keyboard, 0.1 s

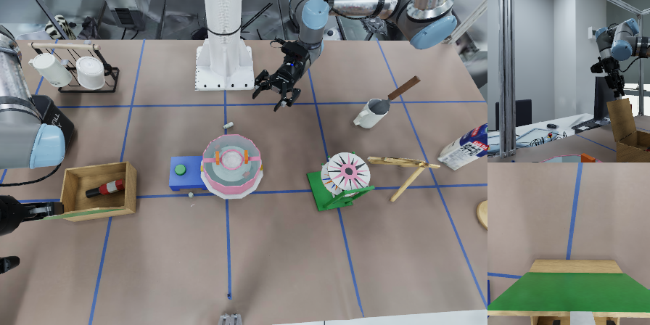R -430 563 124, -5 96 29, -99 0 -17, 46. L 89 573 465, -58 0 -81, -81 0 58, 76. Camera 823, 4 91 42, 100 -4 0

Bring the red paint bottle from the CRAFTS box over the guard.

R> r3 s1
